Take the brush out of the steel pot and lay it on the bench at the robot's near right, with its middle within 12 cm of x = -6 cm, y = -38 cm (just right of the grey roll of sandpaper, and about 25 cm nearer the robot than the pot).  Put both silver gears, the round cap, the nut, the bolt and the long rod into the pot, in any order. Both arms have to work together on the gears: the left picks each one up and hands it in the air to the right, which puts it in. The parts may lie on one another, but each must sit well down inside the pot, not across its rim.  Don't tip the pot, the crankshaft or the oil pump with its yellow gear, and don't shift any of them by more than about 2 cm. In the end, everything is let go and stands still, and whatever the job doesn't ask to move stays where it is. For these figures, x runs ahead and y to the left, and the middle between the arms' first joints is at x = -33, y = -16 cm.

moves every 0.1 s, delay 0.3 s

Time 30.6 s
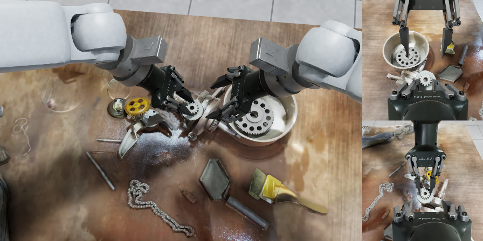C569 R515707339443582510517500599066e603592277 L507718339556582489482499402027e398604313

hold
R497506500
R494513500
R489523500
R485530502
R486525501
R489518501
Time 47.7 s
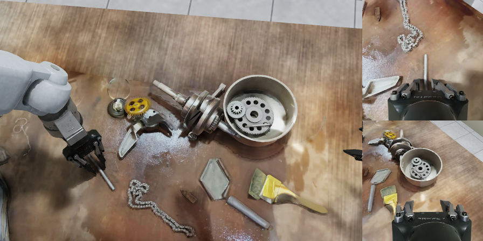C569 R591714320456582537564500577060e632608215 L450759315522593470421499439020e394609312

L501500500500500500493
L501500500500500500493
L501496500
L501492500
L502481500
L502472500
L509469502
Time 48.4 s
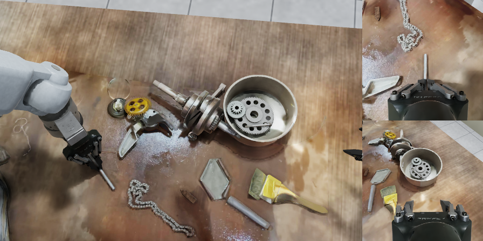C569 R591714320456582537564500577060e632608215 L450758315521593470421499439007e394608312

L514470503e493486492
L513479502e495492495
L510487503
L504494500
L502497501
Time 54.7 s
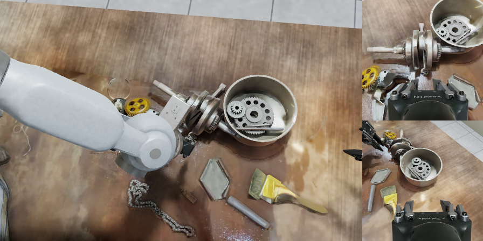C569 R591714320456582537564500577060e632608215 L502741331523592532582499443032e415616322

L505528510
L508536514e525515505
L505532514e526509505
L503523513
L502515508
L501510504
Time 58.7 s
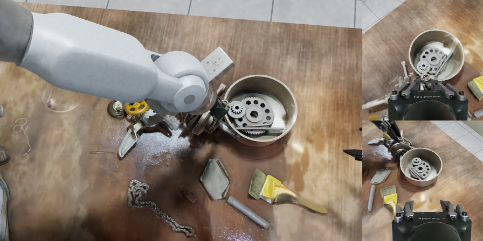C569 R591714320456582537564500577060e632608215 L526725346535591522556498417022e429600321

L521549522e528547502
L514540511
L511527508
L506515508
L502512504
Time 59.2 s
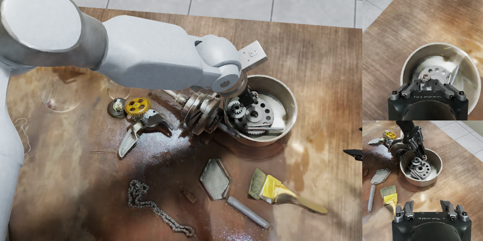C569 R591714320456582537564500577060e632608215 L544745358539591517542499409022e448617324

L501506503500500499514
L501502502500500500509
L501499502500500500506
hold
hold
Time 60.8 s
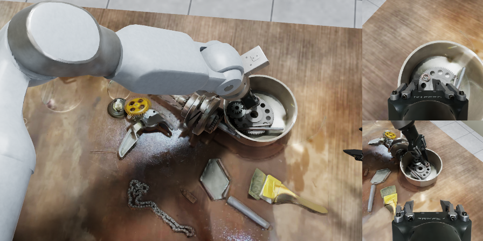C569 R591714320456582537564500577060e632608215 L546750360539590517542499409030e450621324

L467453487499505501540
L453468490499505501533
L444482494499505502514
L438495494498504502505
L439498496499504501500
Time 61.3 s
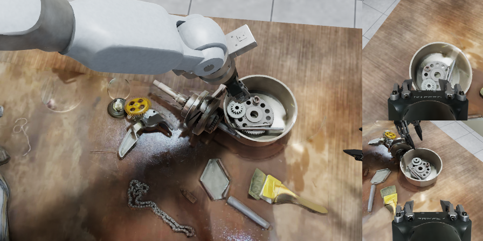C569 R591714320456582537564500577060e632608215 L533727358539591515536500407064e436603323

L438501497499504501500e464481487
L439502496499504501500e468481485
L438506499500503502500
L439511498499503502500
L442517497499504501500
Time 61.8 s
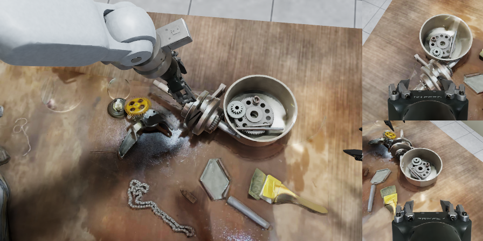C569 R591714320456582537564500577060e632608215 L502724356538592511529500404073e415593317

L442520500499504501500
L444526499499503502500
L447528502500502501500e474518493
L455527500499502501500e478519495
L462524500499502501500
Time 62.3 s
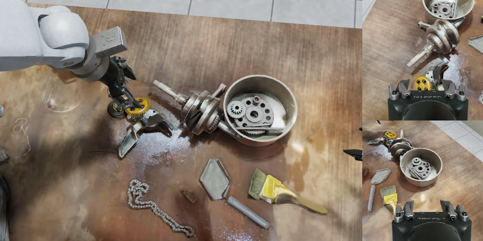C569 R591714320456582537564500577060e632608215 L472732355536593507521500402073e400592311

L478515502
L484511501
L493504500
L497502499
hold
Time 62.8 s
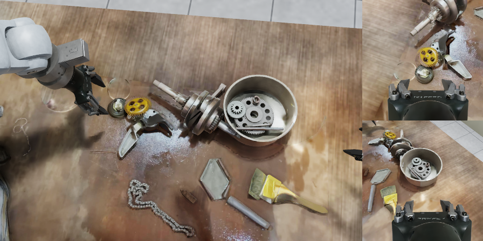C569 R591714320456582537564500577060e632608215 L453742355534594505517499402073e392599309

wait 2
L503507500
L505514501
L510525502
L514532504
L511529503
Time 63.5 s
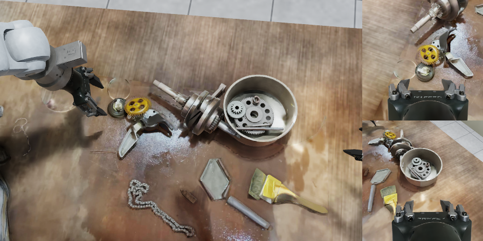C569 R591714320456582537564500577060e632608215 L453745355535594505518499402073e393601309

L507521504
L505512504
L504508502
L503504502500500500460
L502502501500500500460
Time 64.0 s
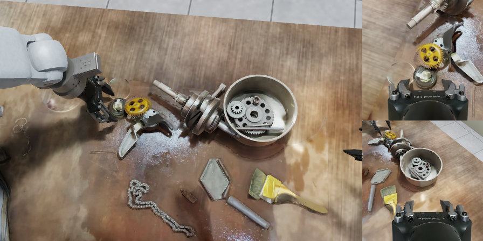C569 R591714320456582537564500577060e632608215 L458758356534594505517499402073e399609315

L501500501500500500460
L500501498500500500460
L500501498500500500460
L500501498500500500460
L496500499
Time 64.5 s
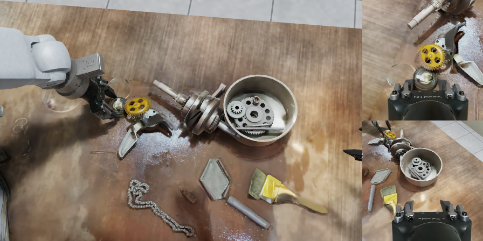C569 R591714320456582537564500577060e632608215 L458759357535594506518499402055e400611316

L492500499
L490497500
L491494501
L496481501
L500469500
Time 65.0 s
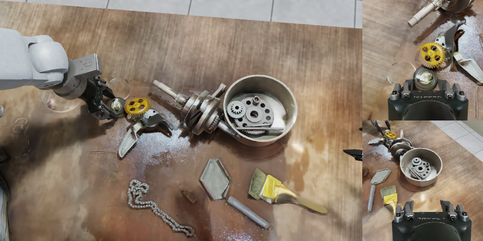C569 R591714320456582537564500577060e632608215 L457759357535594506518499402055e399610315

L505461500e483479487
L506460498e483480485
L507470497
L506480498
L502492497
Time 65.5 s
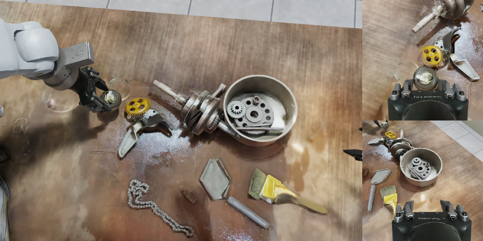C569 R591714320456582537564500577060e632608215 L455746357534594506518500402055e394603311

L501497499
hold
hold
hold
hold
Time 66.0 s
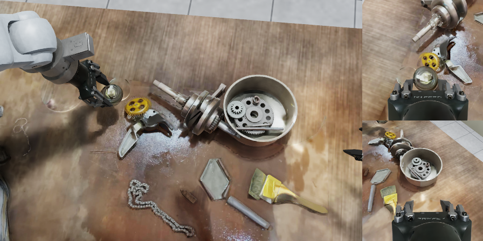C569 R591714320456582537564500577060e632608215 L457739357534594506517500402055e392598308

L507496499
L515492499
L535483498500501499490
L548476496501501498490
L559474494501501497490
L560477492
L563482492501501498490
L563487492e531502513
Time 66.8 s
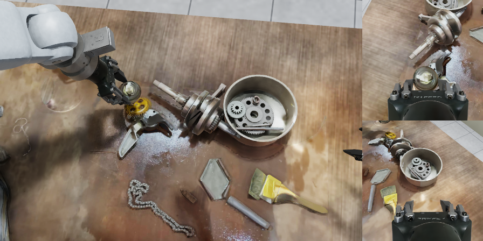C569 R591714320456582537564500577060e632608215 L471732356536593506518499402055e397596310

L563494490500501498490
L564497492
L563500494501501498490
L564501495
L563506496500500498490e552509509
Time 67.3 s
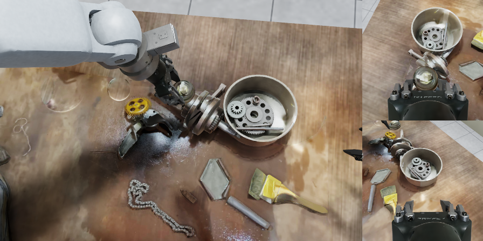C569 R591714320456582537564500577060e632608215 L503725352539592506518499402055e412596317

L563509497e552513507
L554525501501500499490
L547539503
L532546505
L523544507
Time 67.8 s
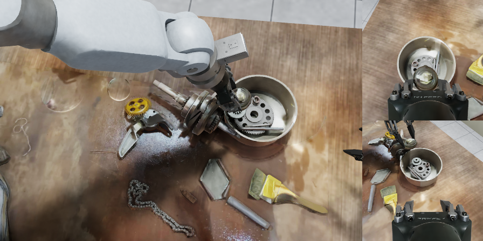C569 R591714320456582537564500577060e632608215 L535728349541591506517499401055e436602322

L513534508
L509524505e509524499
L506514505e503516500
L503511502
L502506501501500499514
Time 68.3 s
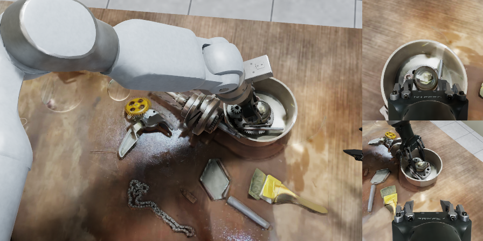C569 R591714320456582537564500577060e632608215 L548748350542591506517499401055e451619324

L502502501501500499514
L501501500500500500512
hold
hold
hold
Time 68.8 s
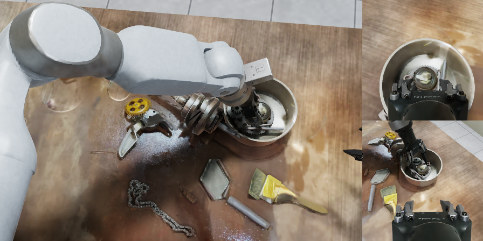C569 R591714320456582537564500577060e632608215 L549751351542590507517499402065e452623324

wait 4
L496492499500500499500
L493483498
L487461499501499497500
L483445497501498496500
L472442489501498496500
L465447480501499495500
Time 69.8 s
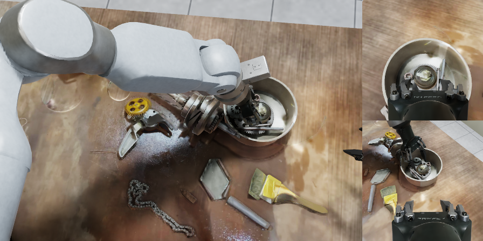C569 R591714320456582537564500577060e632608215 L547747351543590507518499402067e447619324

L454464469500499495500
L448477463500499496500
L444487458499499497500
L446487459500499496500
L452490464500499496500
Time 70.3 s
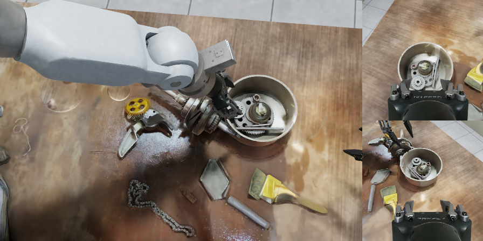C569 R591714320456582537564500577060e632608215 L529723345550586512523500403067e421602321

L459491467500499497500
L474493478
L485495485
L494496494
L498498498
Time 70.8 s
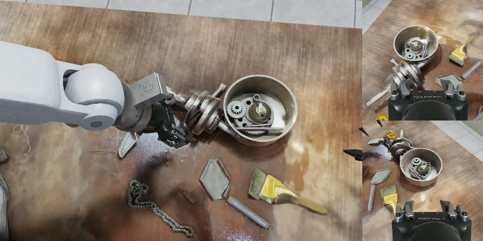C569 R591714320456582537564500577060e632608215 L505718329554583514526500403067e394598309

hold
hold
hold
hold
hold
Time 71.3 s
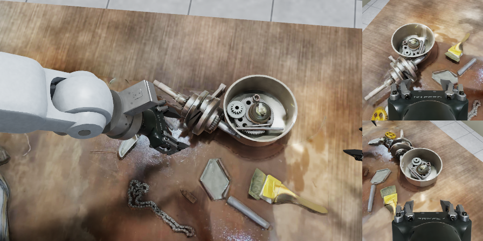C569 R591714320456582537564500577060e632608215 L502717326554583514525500403067e390597307

hold
hold
hold
hold
hold
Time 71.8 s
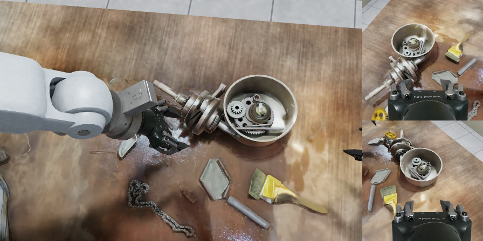C569 R591714320456582537564500577060e632608215 L502717326554583514525500403067e390597307

hold
hold
hold
hold
hold
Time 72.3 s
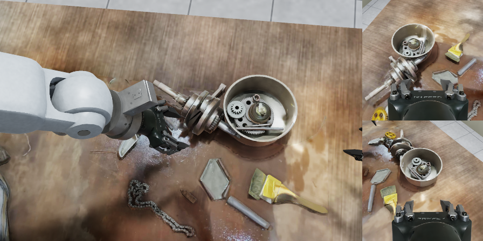C569 R591714320456582537564500577060e632608215 L502717326554583514525500403067e390597307

done
